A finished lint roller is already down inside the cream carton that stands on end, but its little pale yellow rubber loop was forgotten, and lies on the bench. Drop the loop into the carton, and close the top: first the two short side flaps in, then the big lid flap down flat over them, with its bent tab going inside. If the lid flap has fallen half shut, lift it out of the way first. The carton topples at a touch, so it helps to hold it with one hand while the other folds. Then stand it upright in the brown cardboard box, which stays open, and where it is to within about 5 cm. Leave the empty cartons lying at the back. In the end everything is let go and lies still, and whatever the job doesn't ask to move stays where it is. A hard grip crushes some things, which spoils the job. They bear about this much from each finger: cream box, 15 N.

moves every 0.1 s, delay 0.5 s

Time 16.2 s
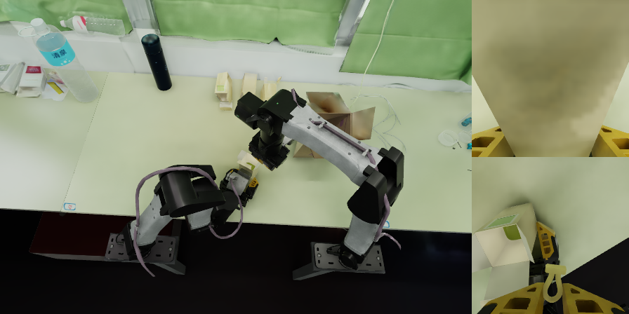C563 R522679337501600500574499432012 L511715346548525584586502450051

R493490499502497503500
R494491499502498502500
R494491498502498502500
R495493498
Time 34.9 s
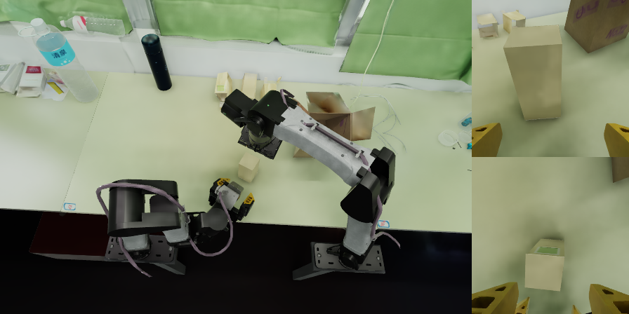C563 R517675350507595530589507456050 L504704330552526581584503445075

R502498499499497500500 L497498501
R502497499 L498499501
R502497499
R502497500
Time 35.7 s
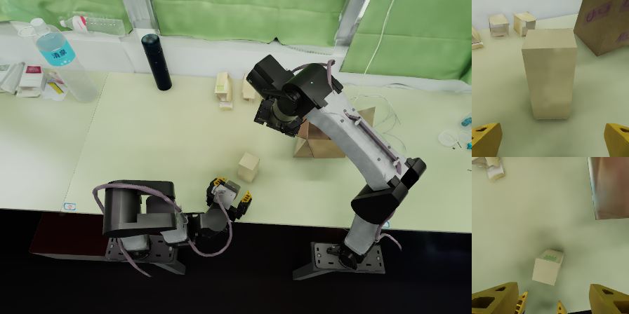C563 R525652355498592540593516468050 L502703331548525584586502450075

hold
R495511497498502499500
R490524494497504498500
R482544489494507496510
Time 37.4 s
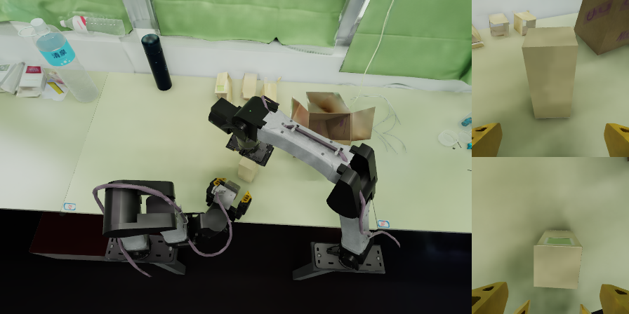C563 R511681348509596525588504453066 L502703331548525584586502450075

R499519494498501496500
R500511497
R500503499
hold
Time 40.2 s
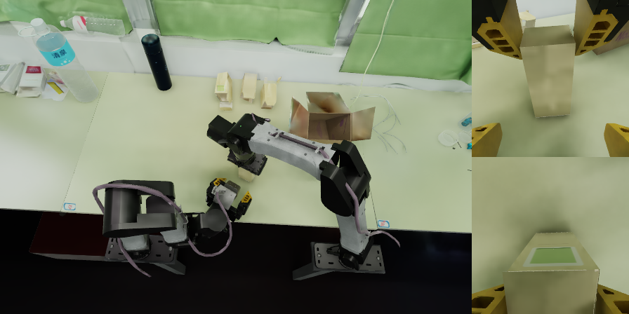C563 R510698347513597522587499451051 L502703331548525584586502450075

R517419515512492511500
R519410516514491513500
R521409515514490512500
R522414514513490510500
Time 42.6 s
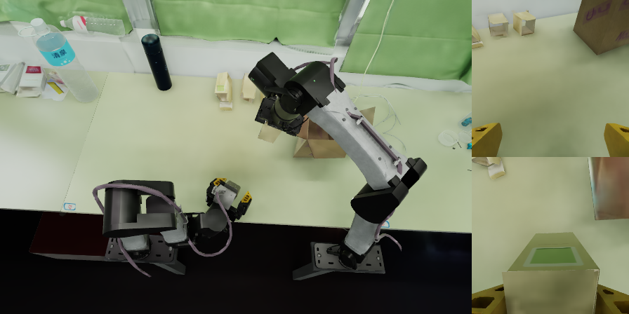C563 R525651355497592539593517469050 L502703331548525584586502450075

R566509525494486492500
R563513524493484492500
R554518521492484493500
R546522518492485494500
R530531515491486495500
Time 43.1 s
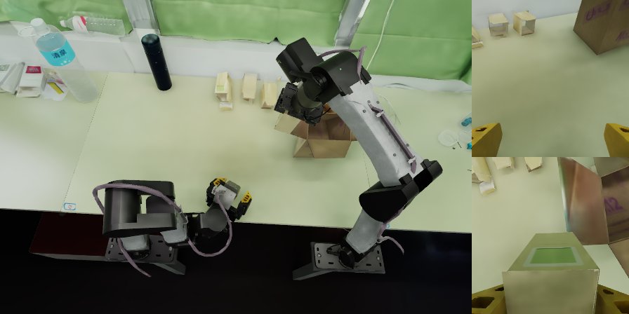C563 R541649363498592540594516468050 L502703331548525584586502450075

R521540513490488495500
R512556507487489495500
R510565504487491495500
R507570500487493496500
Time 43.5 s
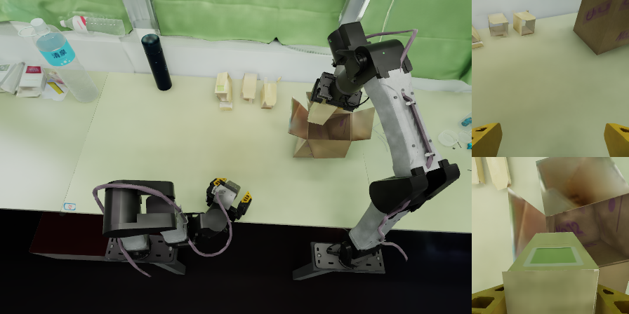C563 R564649370500593537597509476050 L502703331548525584586502450075

R506568497489495498500
R504565494492497499500
R503563492493499500500
R503556489494500500500
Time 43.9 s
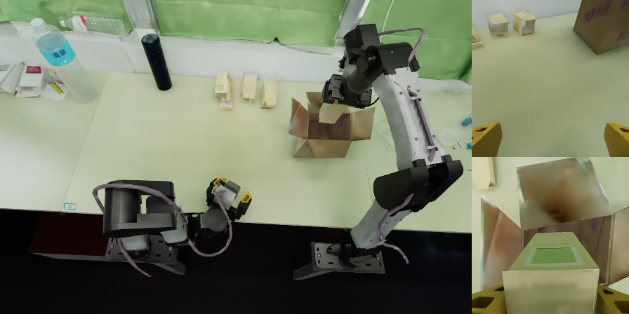C563 R571657375501594535599504486050 L502703331548525584586502450075

R503549489495500500500
R503539489496500500500
R504531489496501500500
R503523490496501500500
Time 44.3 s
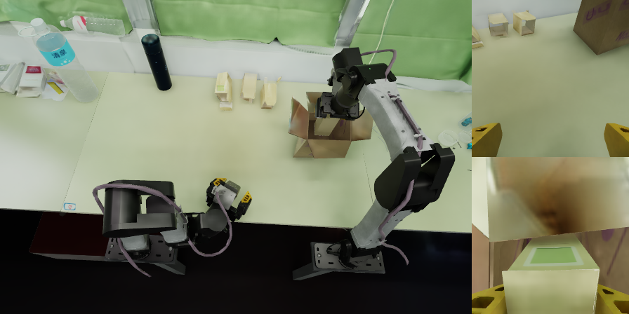C563 R572678377502596529600500490050 L502703331548525584586502450075

R503519491496501500500
R503515491496501500500
R503513491496501500500
R503512491496500501500
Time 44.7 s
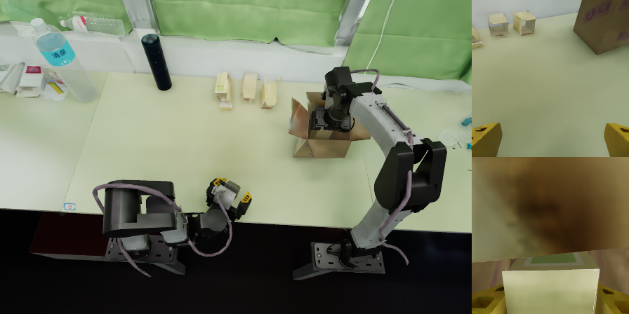C563 R572691377502596528600500491050 L502703331548525584586502450075

R502512492496500501500
R503511491496501501500
R503511492496501500500
R502509493497501500500
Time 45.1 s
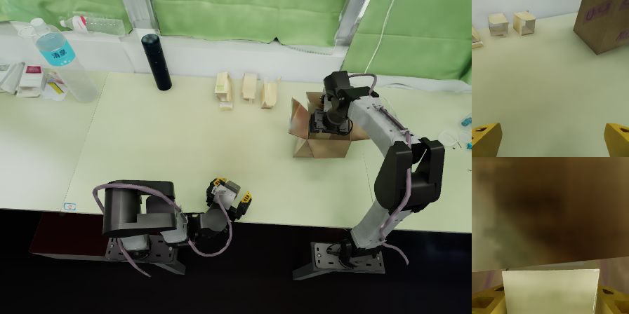C563 R572694376502596528600500491050 L502703331548525584586502450075

R501505496
R500503498
hold
hold
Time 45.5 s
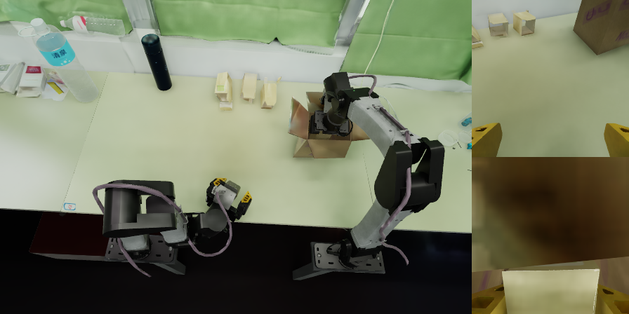C563 R573695376502596527600500491050 L502703331548525584586502450075

R500500500500500500514
R500500500500500500512
R500500500500500500506
hold
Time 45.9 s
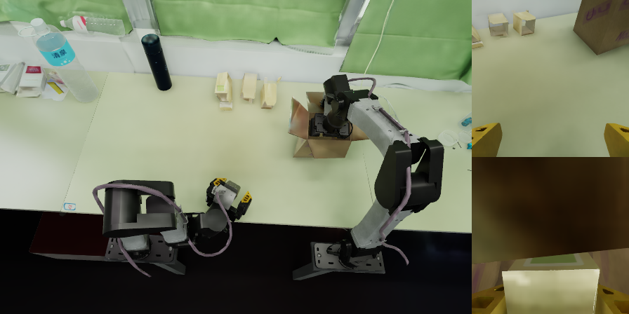C563 R573697374503597525600500491050 L502703331548525584586502450075

R500496500
R500493500
R500484500
R500474501
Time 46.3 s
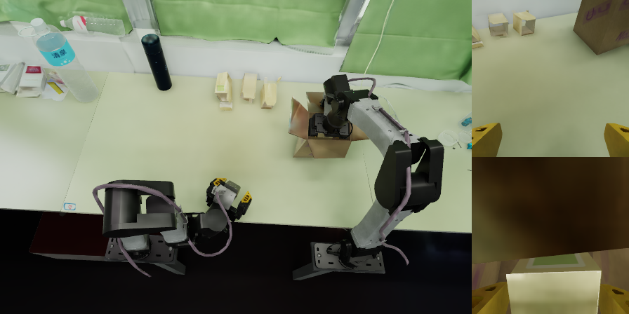C563 R573697374502597525600500491062 L502703331548525584586502450075

R499457504
R498446507505500501500
R498439506506500501500
R497437505506500501500
R497437503506500501500
R497439503506500501500
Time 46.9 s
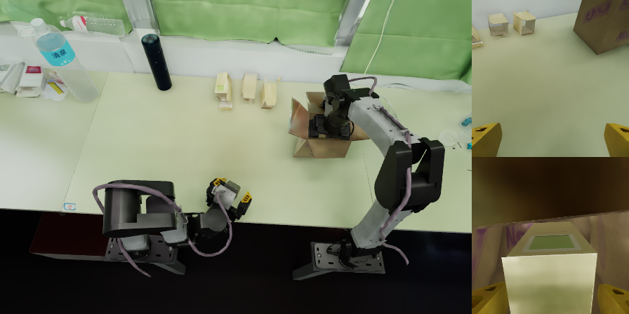C563 R574695372503598520600499491062 L502703331548525584586502450075

R496457504505500501500
R496477505504500501500
R497493503
R497497502
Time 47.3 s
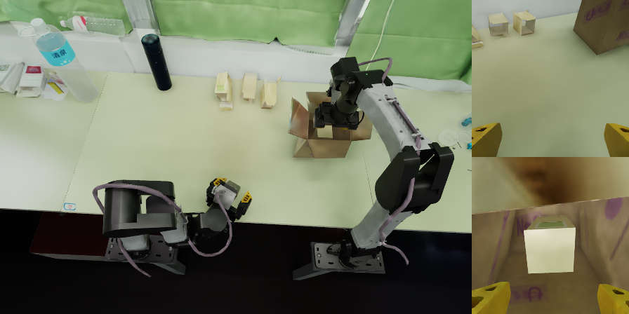C563 R574681371503598520600499491062 L502703331548525584586502450075

R497497502
R496497502
R497497503
R498499503
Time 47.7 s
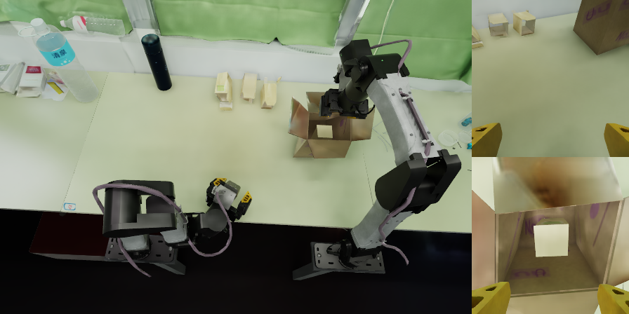C563 R574666372503597525600500491062 L502703331548525584586502450075

R499502502
R499503501
hold
hold
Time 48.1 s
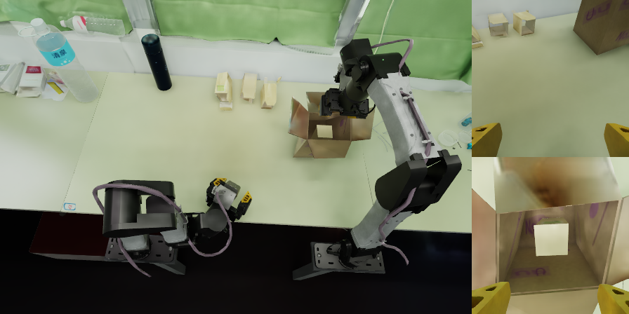C563 R574665372502597525600500491062 L502703331548525584586502450075

hold
hold
hold
hold
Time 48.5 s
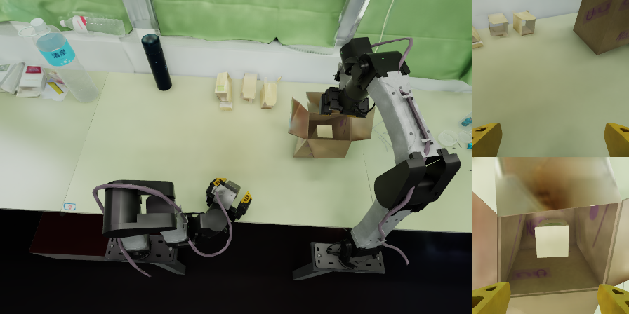C563 R574665372502597525600500490062 L502703331548525584586502450075

hold
hold
hold
hold
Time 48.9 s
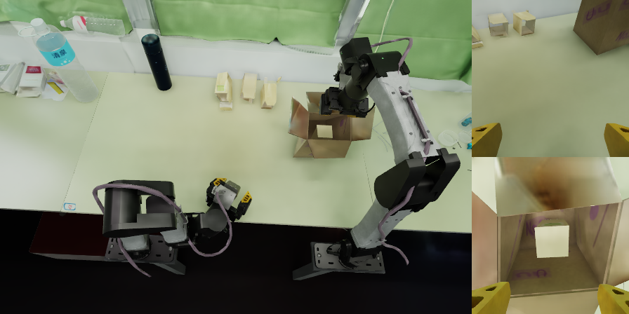C563 R574666372502597525600500490062 L502703331548525584586502450075

hold
hold
hold
hold
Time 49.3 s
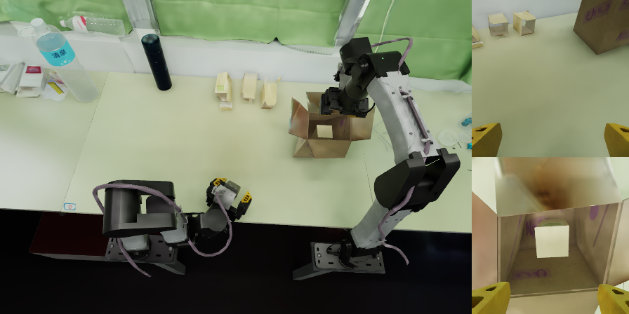C563 R574666372502597525600500490062 L502703331548525584586502450075

done
